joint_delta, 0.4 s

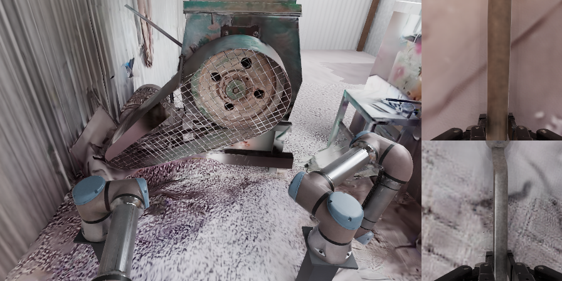R joints 38 -8 114 -194 -87 -68, 363 -673 92, 2 5 -100, -30 95 5, 19. L joints -76 -3 100 -187 -91 -113, -430 212 48, 0 0 -100, 80 60 0, 28. Camera -596 -49 1368, 83 8 -55, 9 -100 1

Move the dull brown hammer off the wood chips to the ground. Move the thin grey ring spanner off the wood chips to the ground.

R500500500500500500481 L500511490498500500472
